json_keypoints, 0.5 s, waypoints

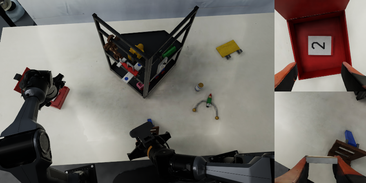R 131 35 107, 37 23 -90, 40 -92 -7, 39. L 355 406 69, 13 21 -97, 84 -55 -1, 68. Camera 73 59 874, 31 -2 -95, -8 -100 -1
{"right": {"points": [86.6, 7.4, 215.5, 119.0, 61.9, 109.4, 142.6, 7.7, 105.3]}, "left": {"points": [339.0, 381.2, 185.7, 391.5, 382.2, 69.2, 317.9, 430.6, 69.7]}}

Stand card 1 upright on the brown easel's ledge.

{"right": {"points": [88.5, -3.5, 199.5, 128.3, 33.2, 89.2, 137.1, -19.4, 87.7]}, "left": {"points": [339.7, 381.1, 185.3, 392.8, 382.1, 69.0, 319.2, 431.0, 69.4]}}
